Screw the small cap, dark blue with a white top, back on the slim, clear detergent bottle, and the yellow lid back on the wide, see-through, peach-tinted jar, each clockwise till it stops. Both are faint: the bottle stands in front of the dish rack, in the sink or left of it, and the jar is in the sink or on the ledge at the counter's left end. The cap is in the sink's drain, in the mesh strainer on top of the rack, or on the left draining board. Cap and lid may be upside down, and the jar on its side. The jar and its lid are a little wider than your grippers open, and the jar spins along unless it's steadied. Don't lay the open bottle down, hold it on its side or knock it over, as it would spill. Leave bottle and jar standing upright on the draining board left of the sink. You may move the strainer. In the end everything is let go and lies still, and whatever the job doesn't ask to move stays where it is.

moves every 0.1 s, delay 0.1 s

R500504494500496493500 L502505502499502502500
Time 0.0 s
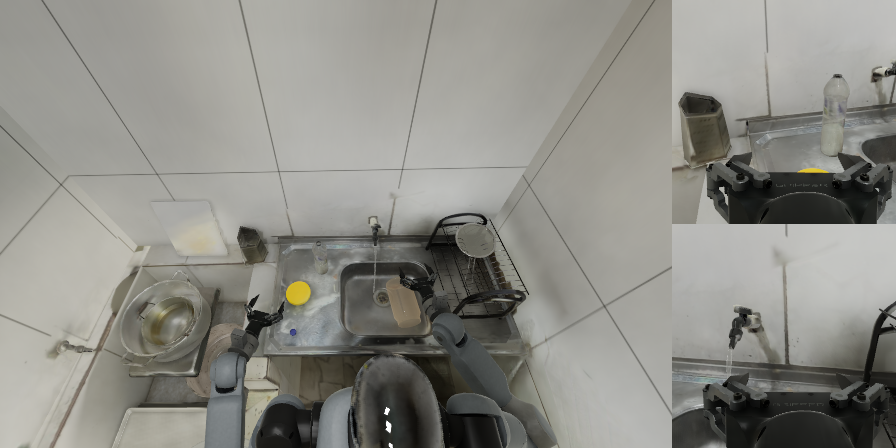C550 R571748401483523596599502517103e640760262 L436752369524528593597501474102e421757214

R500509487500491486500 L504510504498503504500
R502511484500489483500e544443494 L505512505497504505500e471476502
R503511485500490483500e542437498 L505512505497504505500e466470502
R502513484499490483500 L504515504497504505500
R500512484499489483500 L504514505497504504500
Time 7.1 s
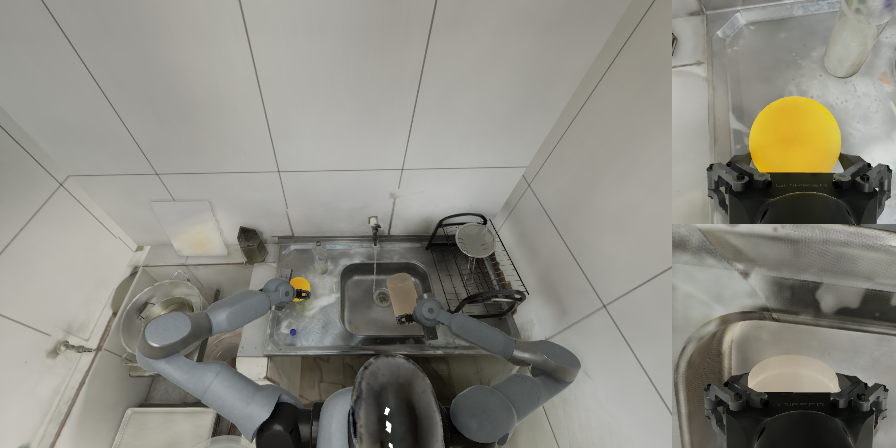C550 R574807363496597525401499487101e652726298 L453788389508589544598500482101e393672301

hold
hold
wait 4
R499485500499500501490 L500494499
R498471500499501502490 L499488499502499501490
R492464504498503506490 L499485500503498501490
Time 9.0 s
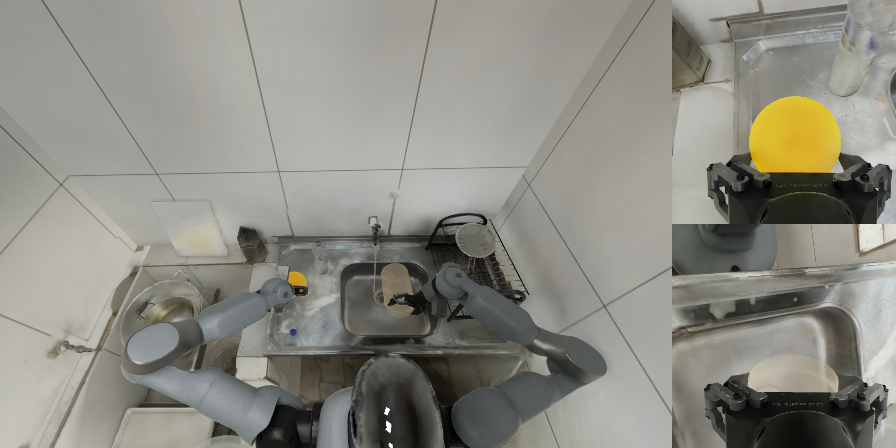C550 R553769360450586505416450520101e656710297 L451771387501586551599506489101e392664291

R483470501493508514490 L500485499502499500490
R482471501493508514490 L499485499502499501490
R481472502493509514490 L498486498502499501490e504488493
R480472502492509514490 L499486498502499501490e504487492
R479474502491509514490 L499486499
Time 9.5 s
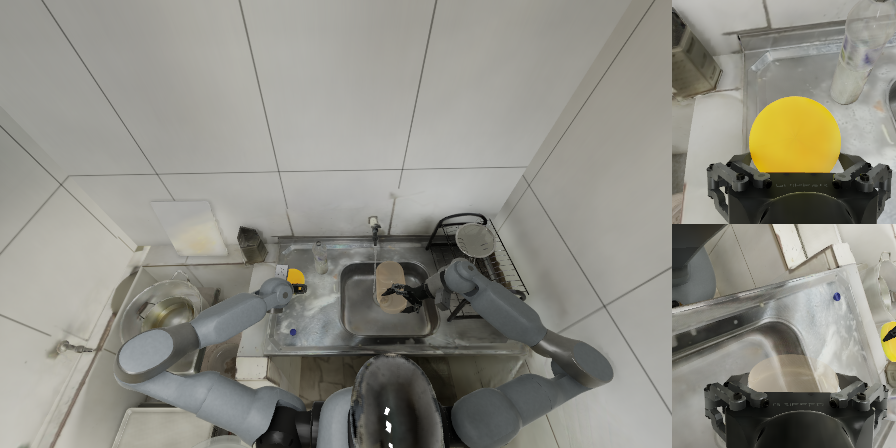C550 R543755360431572503434435537101e657710294 L450764386498584554599507491101e392662288

R478476503491509513490 L499486499502499501490
R478478503491509513490 L498486499
R476479503491510513490 L499486498502499500490
R474482503490510513490 L498486498e503490490
R472483503490509512490 L499486497e505487491
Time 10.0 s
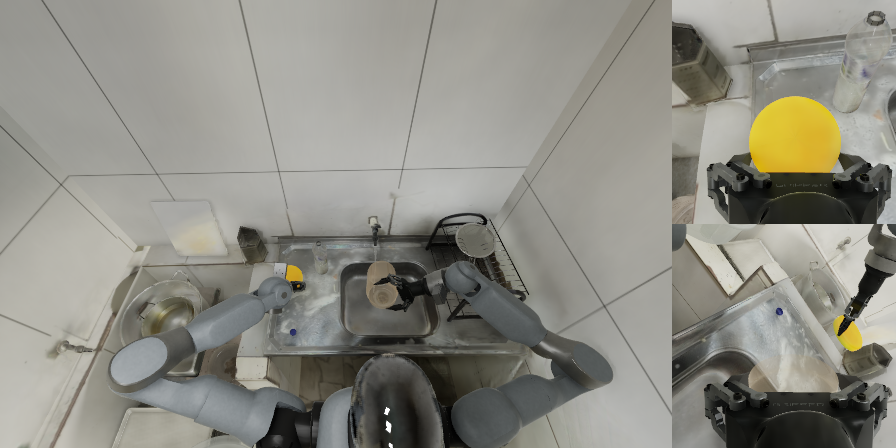C550 R531742362416554507460430559101e657711294 L449757385496583556599509493101e392659283

R472485503490509511490 L498485499
R471487504490510511490 L499486498501500500490
R470490505489510511490 L498486499
R468493505489510510490 L498487498500501500490e504490490
R467495506489510509490e490518515 L498486498e506487489
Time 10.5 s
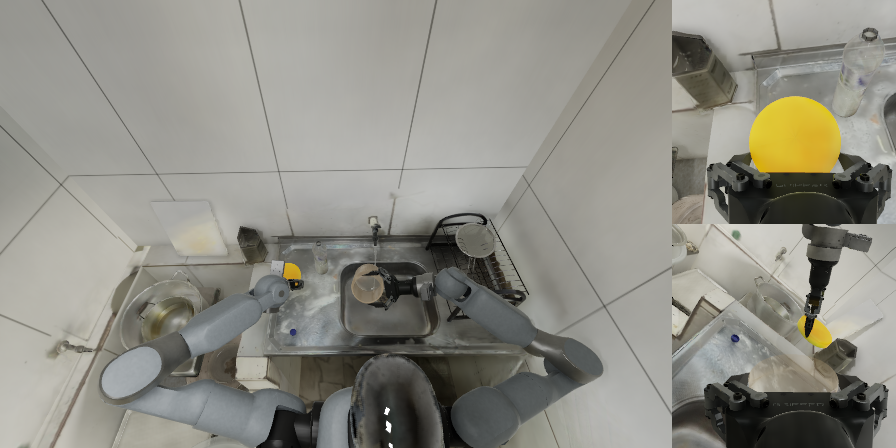C550 R517734366408537516488438577101e655714298 L448750384497582557599509493101e393656278

R466498506488510509490e487521517 L497485498500501500490
R465499507487510509490 L497485498500502500490
R466503508487510507490 L497486498499502499490e507488487
R466504509488510507490 L497486498498503498490e510483487
R466505509488510507490 L495485498498503499490
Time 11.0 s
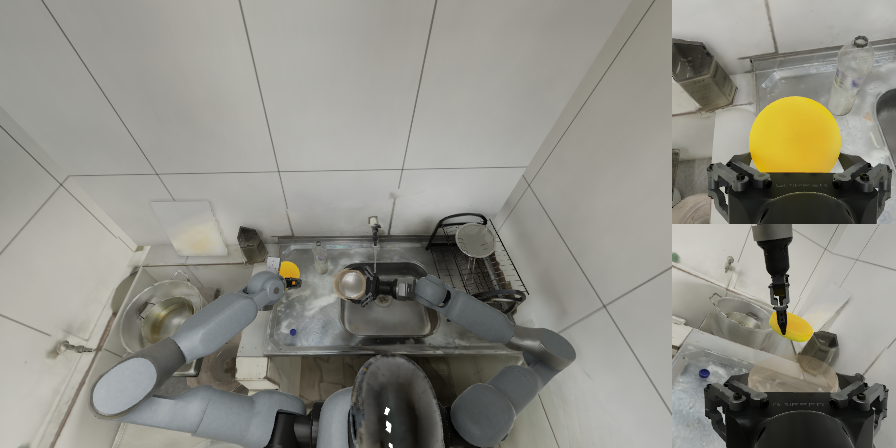C550 R501734373408528529515457589101e647723308 L447743382499583555599508489101e395650272

R466506508488509506490 L495485498498503499490
R465505509488509506490 L496485498497505498490e515480488
R466505511488510506490 L495486498496505498490e537456487
R469506510489509506490 L491486498496503499490
R473505507491507505490 L492488498497503499490
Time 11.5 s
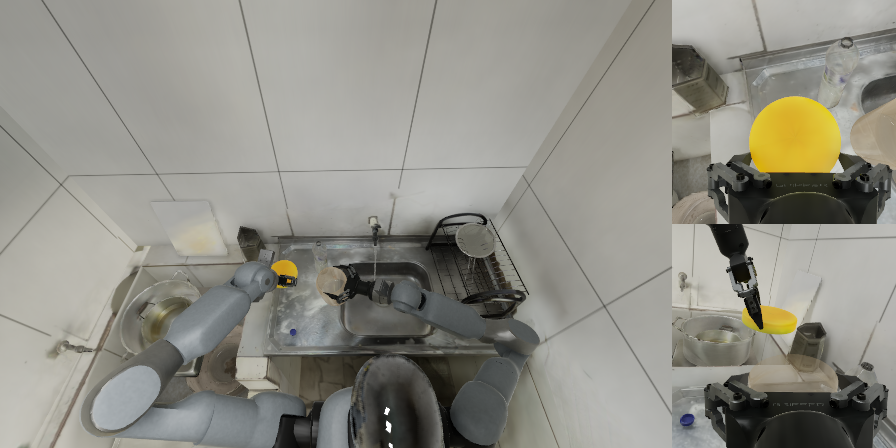C550 R484737379412526541536480591101e635734319 L446736379507587549598504479101e404639266

R479504507492506504490e481503516 L494490499498503499490e532473496
R487501503496503502490e492491513 L496494500e528479499
R490501503498502501490 L496495501499501500490
R489502504496503502490 L498496500
R488503502496502502490 L498495501499501499490e518488501
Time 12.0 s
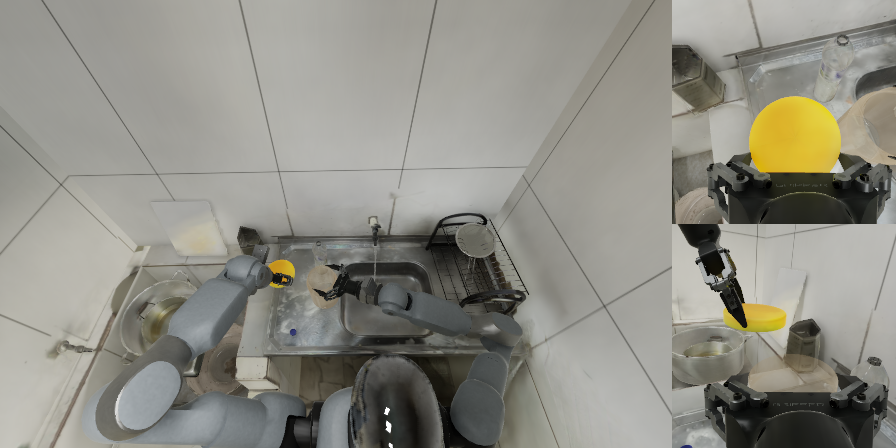C550 R477738382415526546545491589101e627736325 L444733378510589545597502475101e416629264

R490501503497502502490e494491510 L500496500e525484502
R492501503497502501490e496487510 L496496501500501500490
R493501502498502500490 L498498500
R492502502498502501490 L499497500499501499490e521488504
R491502501497502502490 L500496500e529484505
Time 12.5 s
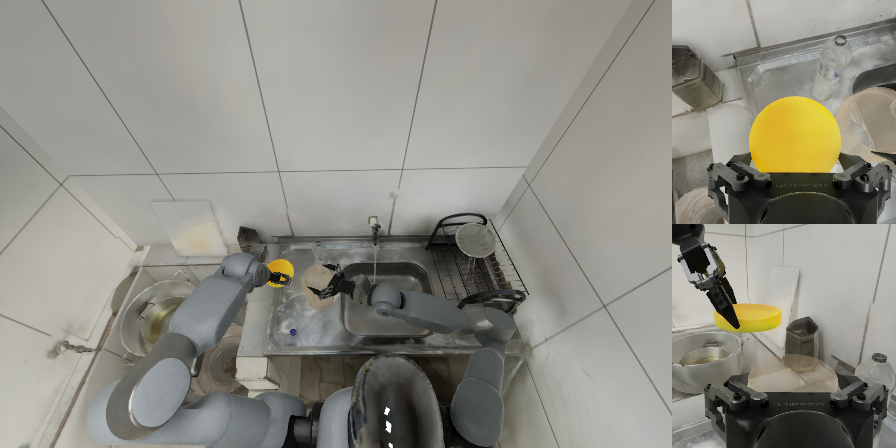C550 R473739384417526548549497587101e623735328 L444731377512589544596500473101e422625264

R494502501e497493506 L496498502
R497500500e500490505
hold
hold
hold
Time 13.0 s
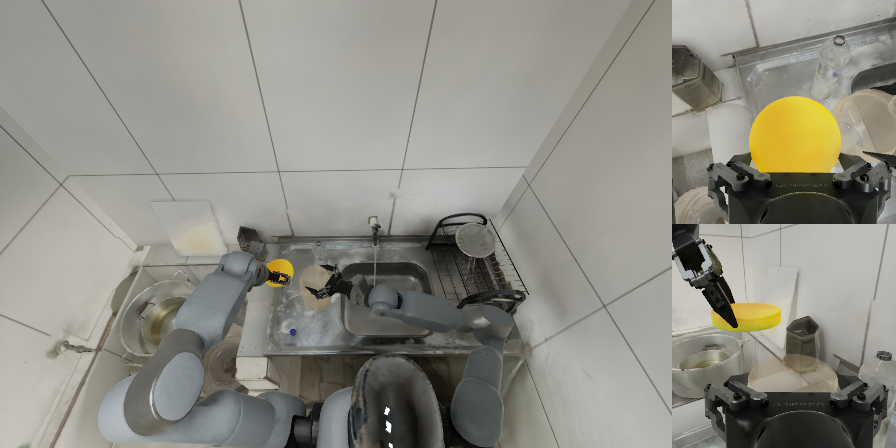C550 R471739384417526549551500586101e622734330 L444731377512589543596500473101e430621265

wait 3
R500507500 L507501499
R500513500 L514503497
R500519499 L518505495e531487506
R500519499 L518505495e536486507
R501512499500500499514e502496500 L515506495
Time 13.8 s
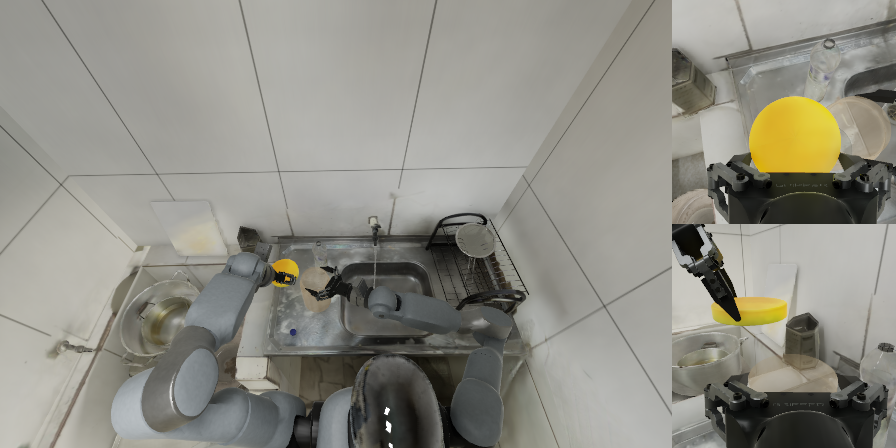C550 R471745385417526549551499586101e623735329 L450731377512589544596500473101e436619266

R501505500e502493502 L516506495
R509503495 L518505495
R516502491 L518505495
R519501488 L517505495
R519501487 L517505496
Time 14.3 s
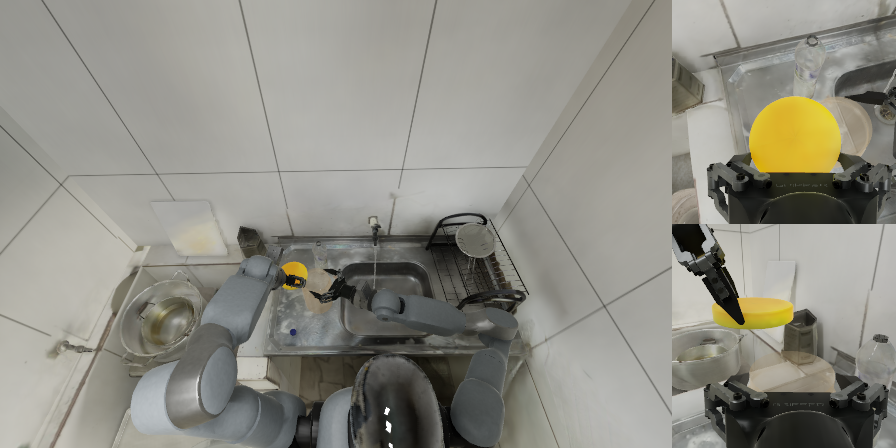C550 R476746382417526550551498586101e627734326 L458733375513589544596500473101e443617267

R511501491 L511504497
R509503493500499502500 L509504497
R510503492501499503500 L510503497e495501501
R513507493500500502500 L511503497e493502501
R506505493 L508502497
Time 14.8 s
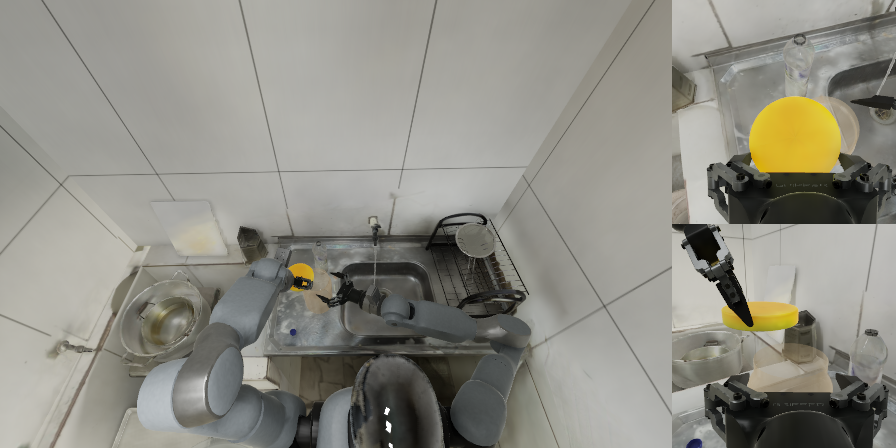C550 R482746379416523549551499586101e633733321 L463735374512589544596500473101e445616267

R505506495500500501500 L506502497
R505505495501500502500 L506502497
R506508495501500502500 L507502497
R505507495501500502500 L506502498e493502501
R506508495500500502500 L506502498e491503502
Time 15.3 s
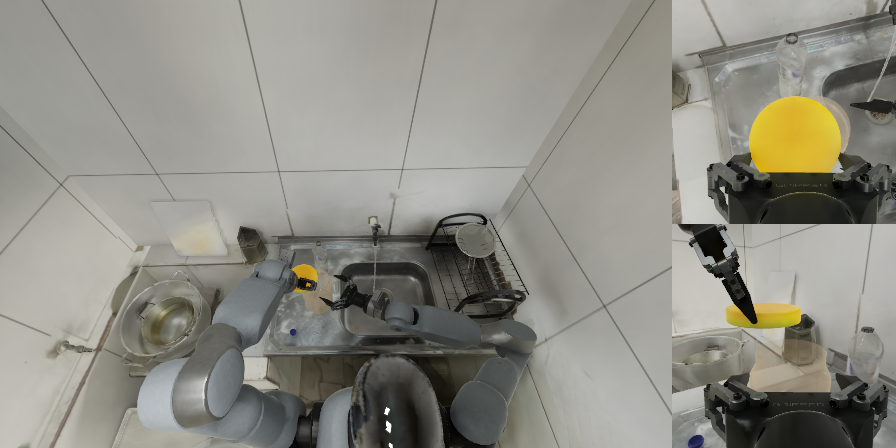C550 R485747377416518550551499586101e636734317 L466735374512589544596500473101e445616267

R505507495500499502500 L507503497
R503506496 L505502497
R501504498 L502502498
R501502499
R500502499
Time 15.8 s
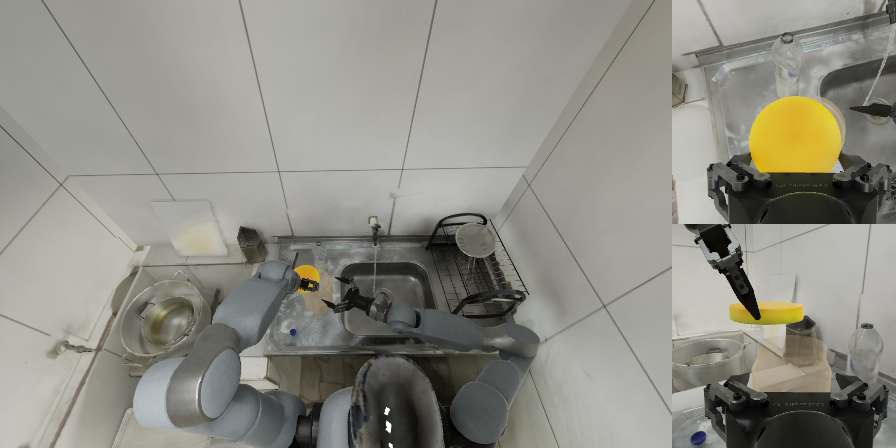C550 R486749376415516550550500586101e637735315 L467736373513589543596500473101e443617268

R500502499
R500502499
R500502499
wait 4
R496502503 L510507507
R492503505 L519513513
R493501504 L513510509
R494501504 L509508508e487506516
R493501505 L510509509e482508518
R493500505 L513510508
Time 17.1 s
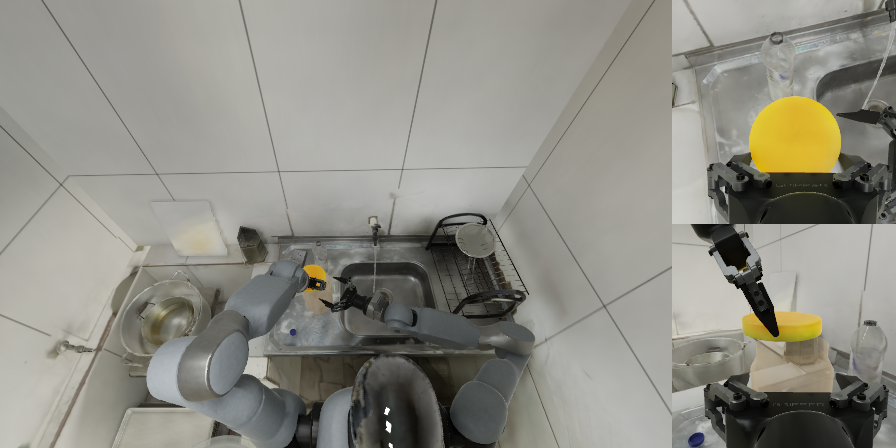C550 R483750378415517549550500587101e635736317 L474742377512589543596500473101e443618276

R496499503 L507504505
R498499502 L501505502e489505507
L499507502e484507508
L501509500
L501505499
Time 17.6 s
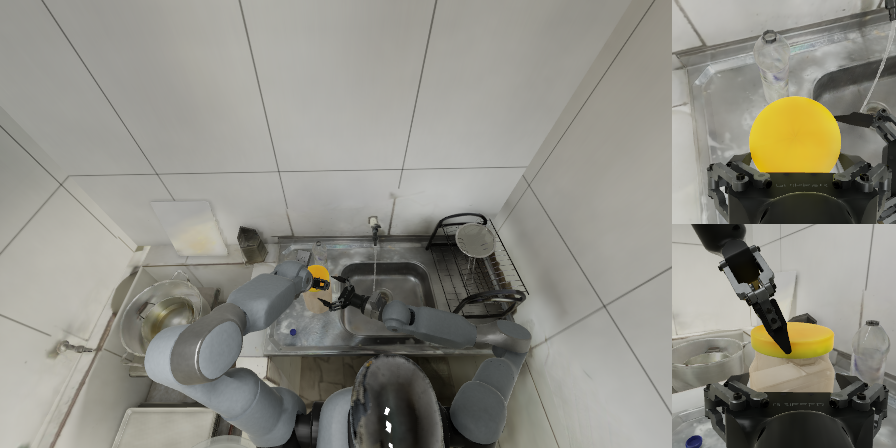C550 R482750379415517549550500587101e634737318 L476746379512589543596500473101e438620282

L500504500
L500506500e490505506
L500508499e489506507
L501507499
L500503500
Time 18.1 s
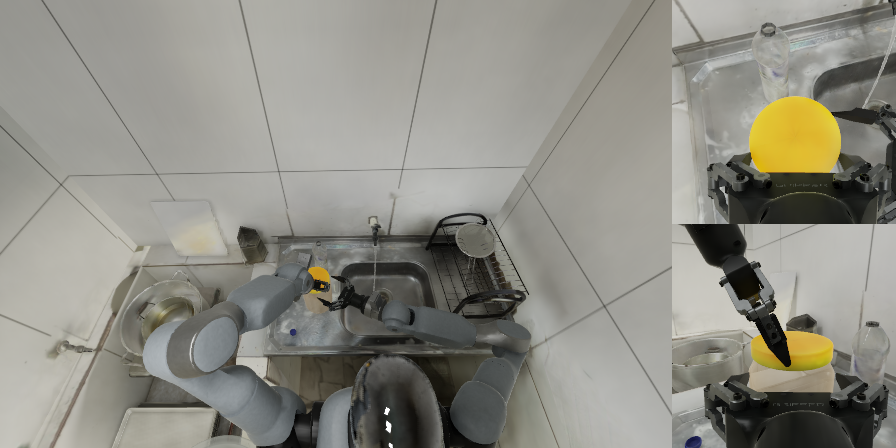C550 R482750379415517550550500586101e634737318 L476748379512589544596500473101e436621284

hold
hold
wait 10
R498500501 L500501500499500500514
R496500503 L500500500
R495500503
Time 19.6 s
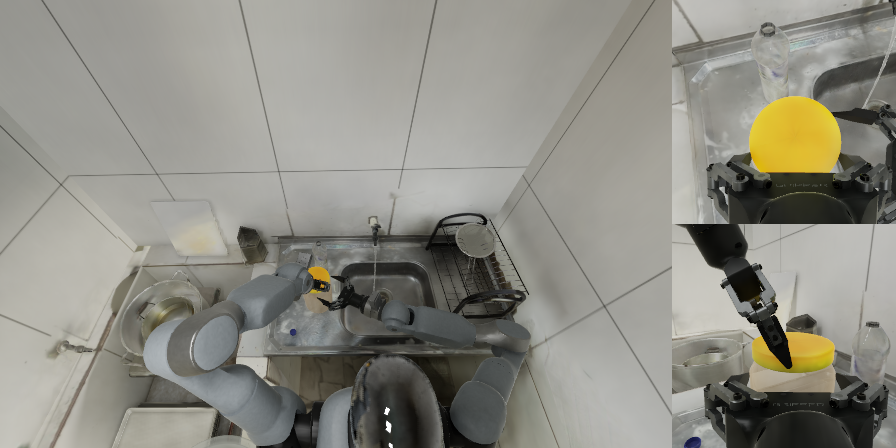C550 R481750379415517550550500586101e633737319 L476749379512590542596500472102e436622285

R496500504 L501498502
R496500504 L501498503
R495499504 L501498503
R497499502500500500489 L501498502500500500487e495502501
R499499501500500500489 L501499501500501500487e495502501
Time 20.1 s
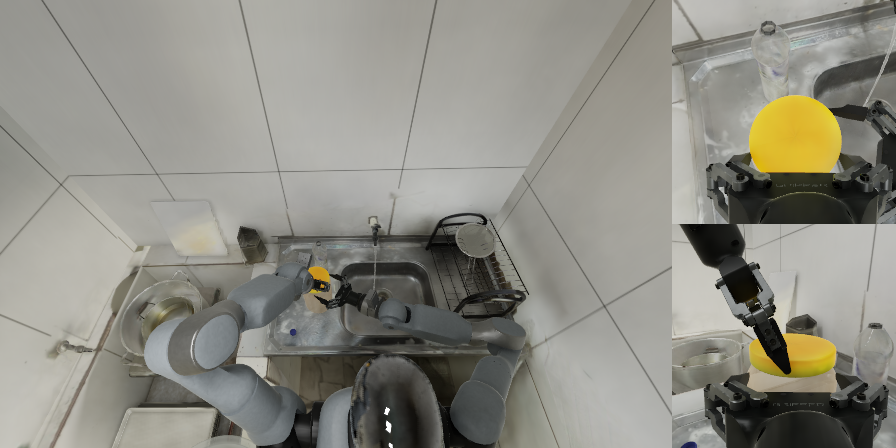C550 R479750381415517550550499586101e631738320 L476749379512590543596500473101e436622285

R500499500500500500490 L501500500500500500489
R500499499500500501490 L500500500500500500490
R500499499500500501490 L500500500500500500490
L499501500500508500490
R500499500 L498501500500516500490
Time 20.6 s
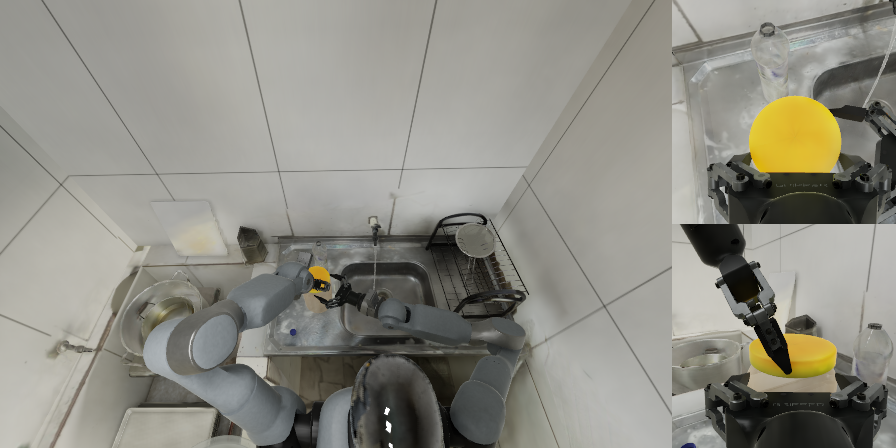C550 R479750381415517550550499586101e631738321 L476749379514589542594501467101e433623285

R500499500500499500490 L498501500500517499490
L498501500500517499490
L498501501499517500490e495504504
R500499500500498500490 L498501501499517500490e503500506
L498501501500517500490
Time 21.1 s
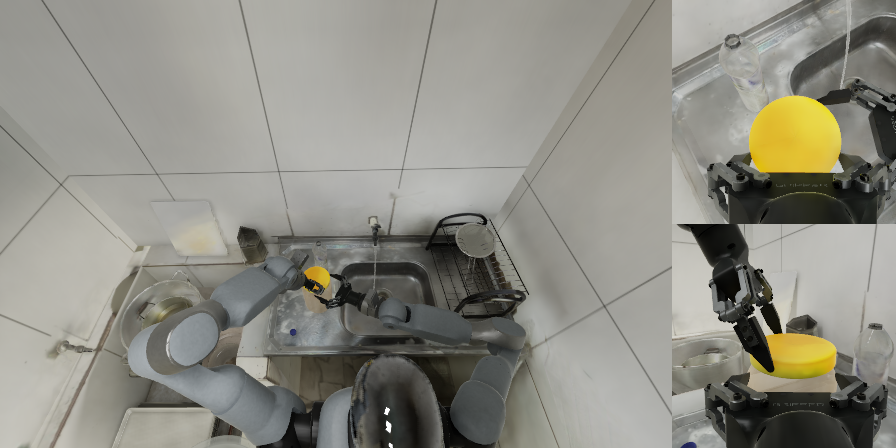C550 R479750381414517549549499587101e631737321 L475749380526590536580501440101e425627286

L499501502500517499490
L499501502499517499490e500503510
R500499500500498500490 L499501502499517499490e504502512
L498501502500518500490
L499501502500518500490
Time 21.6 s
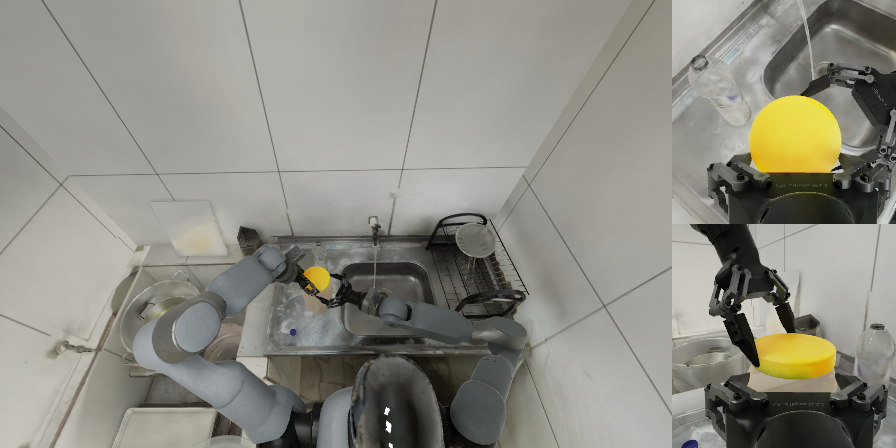C550 R479750381413517547548499588101e631737321 L475749380537590525555500417100e424629291

L499500502500517500490
R500499500500498500490 L499500502500517500490
L500500502499517500490
L501500503500518499490e495512517
R500500501 L501500504500517499490e494512516
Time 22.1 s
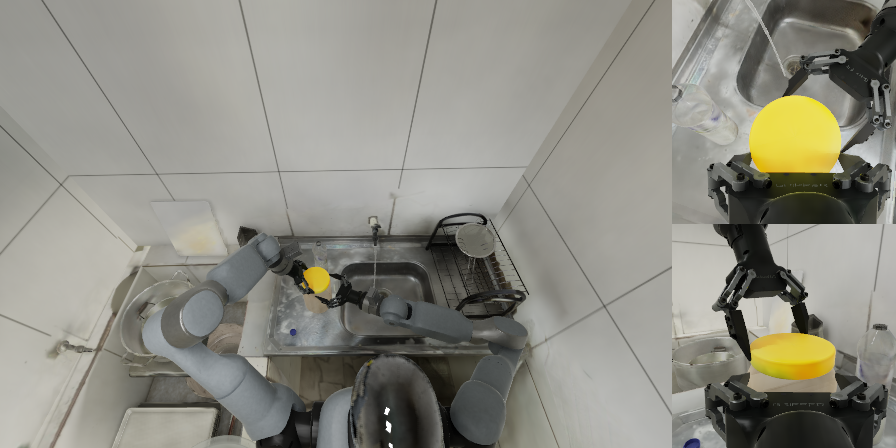C550 R479750381413517546546500589100e632736321 L474748381543590510521500402100e424633299

R500500501500498500490 L501500503500516499490
L501500503500515500490
R500500501 L502500502500514500490
L502500502500513500490
R499500500 L502500501500513500490
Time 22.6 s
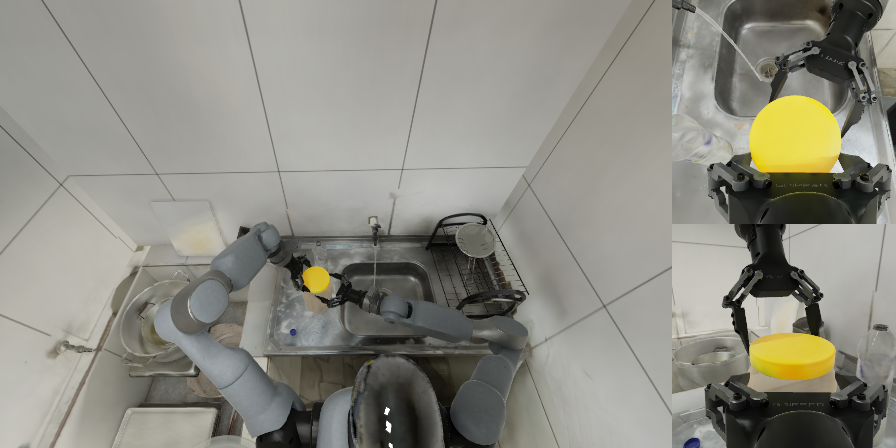C550 R479750381412517545545500589100e632736321 L474748382544590499497500400100e423638305

R499500500500498500490 L502500501500513500490
L503500501500513500490
L503500501500513500490
L503500500500513499490e501509512
L503500500500513499490e501509512
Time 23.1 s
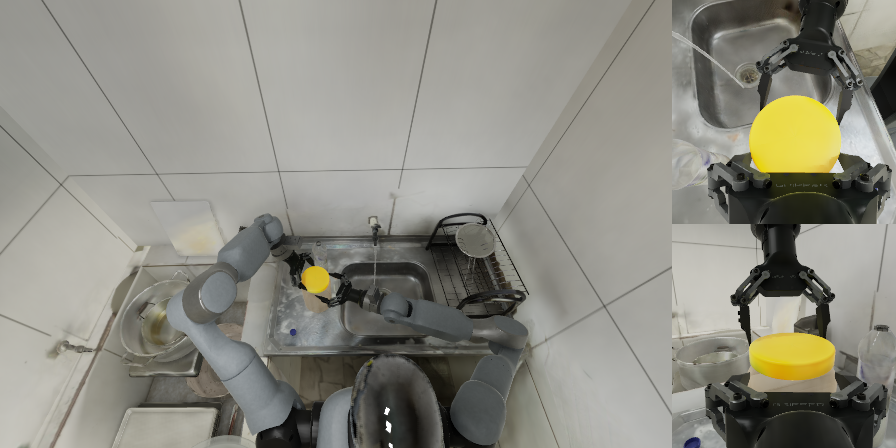C550 R479750381412517544544500590099e632736321 L473748383542590488472501404100e426641312

R499500500 L505500499499513499490
R499501500500498500490 L506500499499513500490
L506500498499514499490
L508500498499514499490
R500502499500499500504 L508500497499514499490
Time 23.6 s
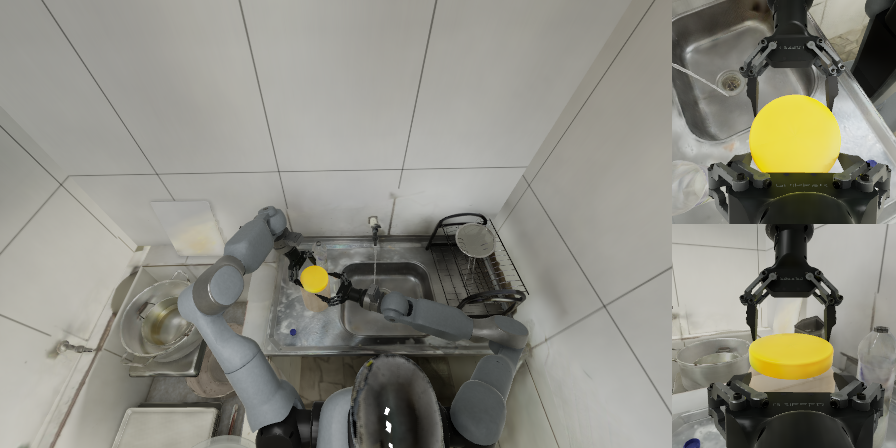C550 R479749382411516543543500590096e632735321 L472748384538590479451500413100e428645318

R500502499 L509500497499514499490
R499502499500498499500 L509501497499514498490
R499503499 L509501497499514499490
R500503500 L509501498499513499490
R500503500 L508501497500508499490
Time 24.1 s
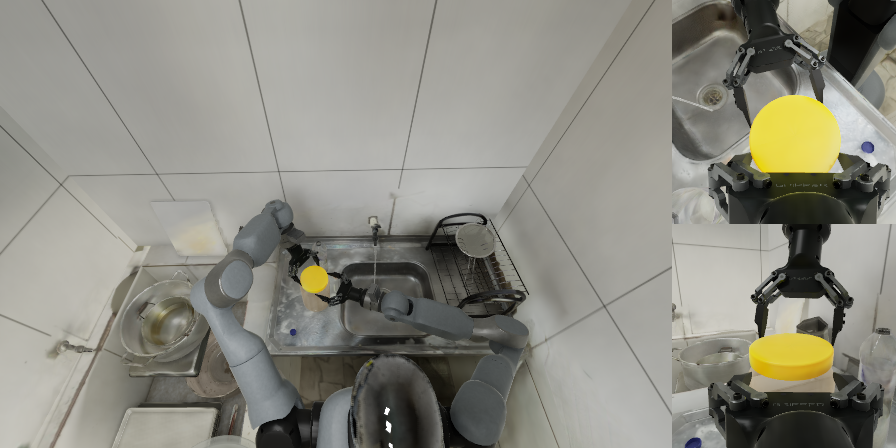C550 R479749381410516541542499591096e632735321 L473748384532590471434499425100e431648323

R500503500 L508501497500503498490
R500503500 L508501496
R500503500 L508501496
R500503500 L508501496
R500503500 L508501496
R500503500 L508501497
R500503500 L508501497
R500503500 L508501496
R500503500 L508501496
R500503500 L508501497
R500503500 L508501497
R500503500 L508501496
R500502500499499500514 L504501498
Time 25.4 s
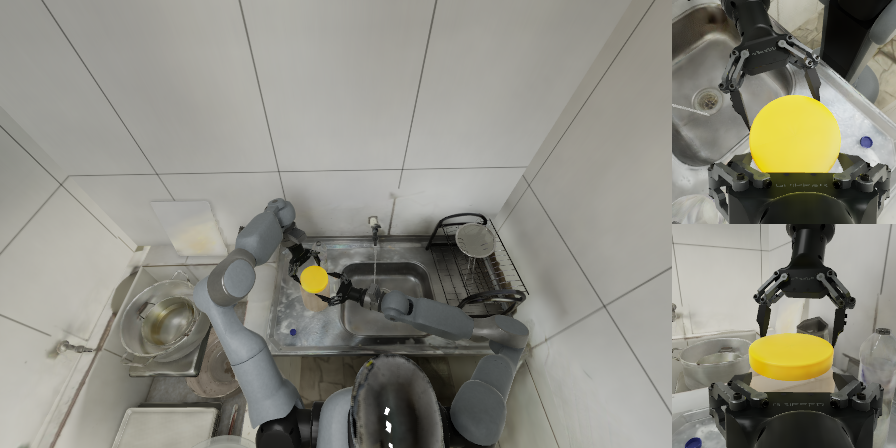C550 R479749381410516541542499591096e632735321 L473748384531590470431500428100e431649324

R501500500499499500507 L500500500
R505501498500500500505 L500500501499500499514
R508501497 L498499503
R511503495 L495497507
R512504494 L491494511
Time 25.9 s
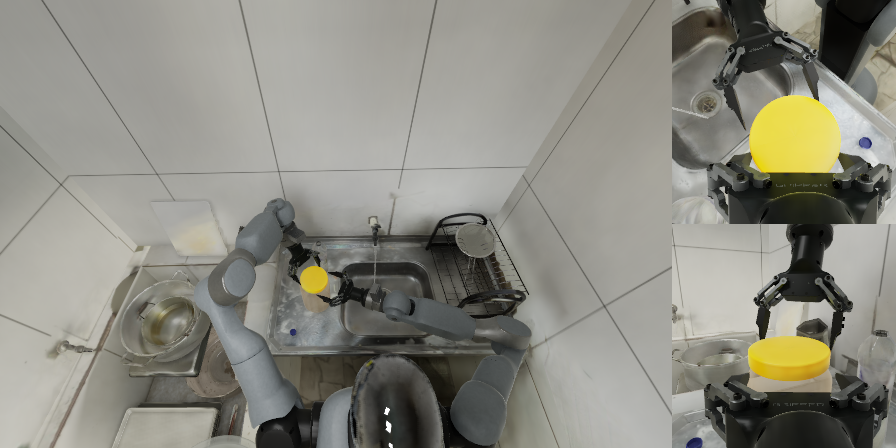C550 R480748381410516541542499591101e634734320 L472748384532589468430499428101e432649325

R512504493 L492485511501497500500e521486499
R511504494 L493479508501494501500
R507503495 L492483506501495501500
R507504496 L492487504500493501500
R508503495 L494487503499491501500
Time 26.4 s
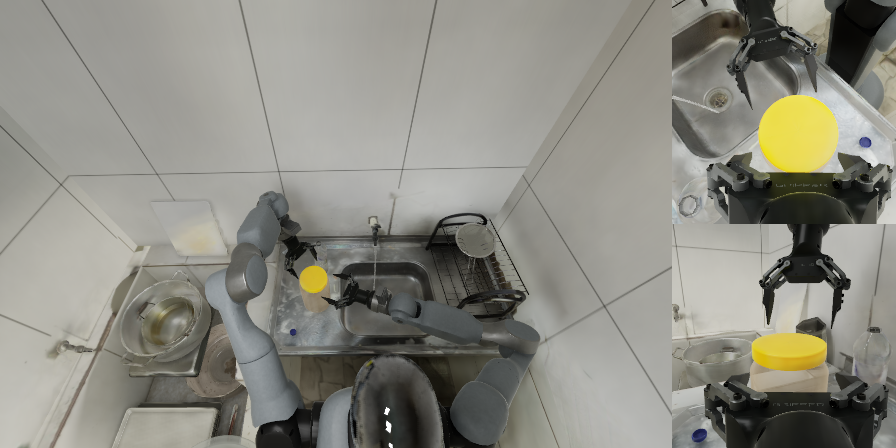C550 R485748379410516541542499591101e638733316 L470741388535589472436501423101e441643324

R509504496 L496485504500491501500e491495491
R505503496 L498492502499495500500e490499494
R504504497 L500493501500496499500
R504503497 L499492501499496500500
R505504497 L497492502500495500500
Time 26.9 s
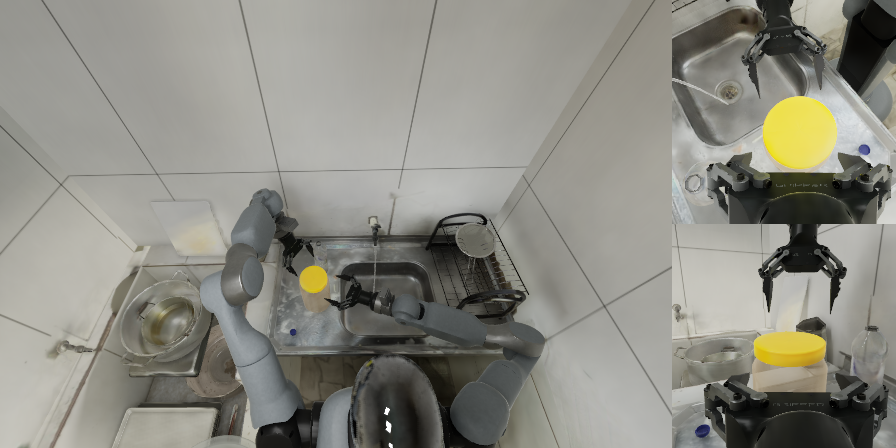C550 R488748377410516541542499591101e640732314 L469736389537590476445500416101e439641321

R505503497 L498493501499495500500e492499495
R505504497 L498492501500495500500e491499494
R504503497 L500491502500495500500
R503503497 L500495501
R502503498
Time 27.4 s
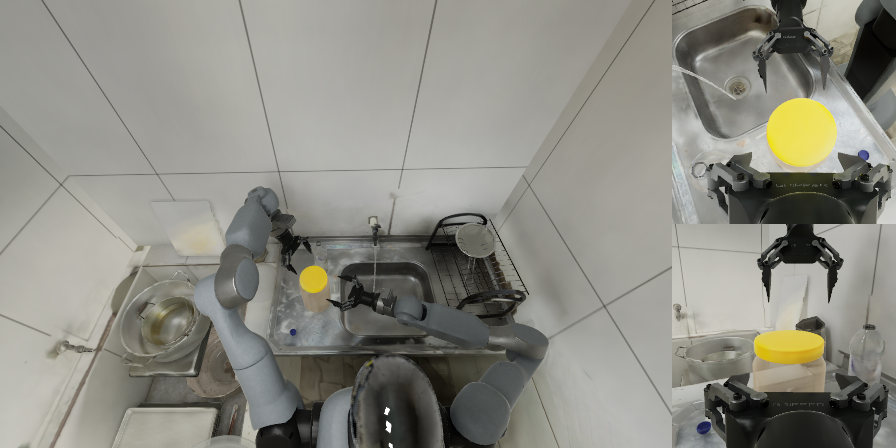C550 R489748377410516541542499591101e641732313 L468732390539590479453500412101e438640319

R501504498
R501503499
R501503499
R501503499
R501503499
R500502500
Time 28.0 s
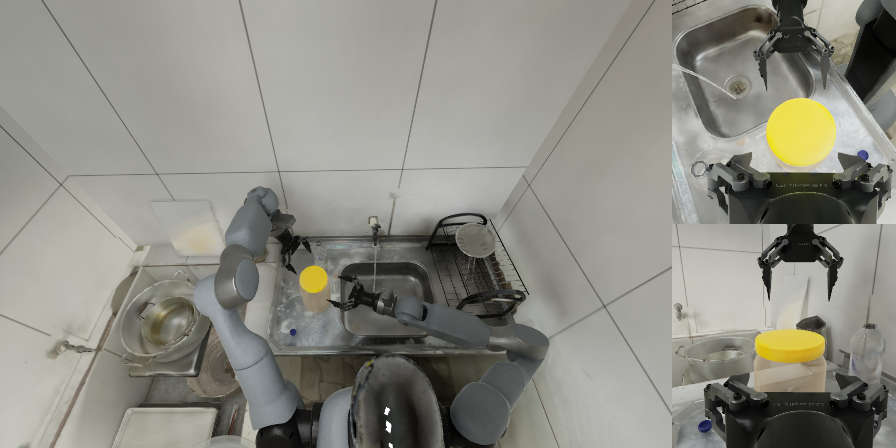C550 R490749376410516541542500591101e642732312 L468732389539590479453500412101e437640318

hold
hold
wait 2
R505500488 L501494493501496493460
R511501477500499499500 L502489485502492486460
R509505473498498493460 L499489482502490484460
